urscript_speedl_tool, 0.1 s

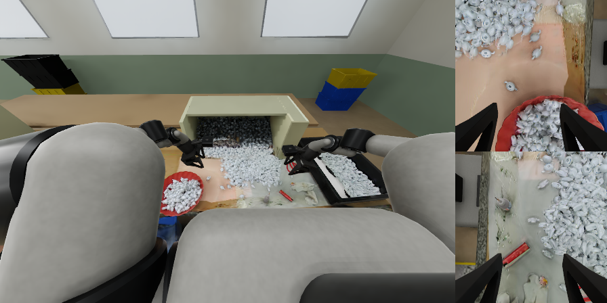R 273 465 341, -42 91 -1, -5 -2 100, 54. L -117 449 368, 44 90 1, 2 0 -100, 54. Base. Camera 678, 0 72 69, 100 0 0

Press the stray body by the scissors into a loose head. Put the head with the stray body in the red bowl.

speedl(in_tool([-0.162, 0.060, 0.060, 0.10, -0.42, -0.63]), a=5) # right
rq_move(183) # right
speedl(in_tool([0.069, 0.058, 0.180, 0.01, -0.12, -0.07]), a=5) # left
rq_move(159) # left
set_base([0.000, 0.000, 0.00])
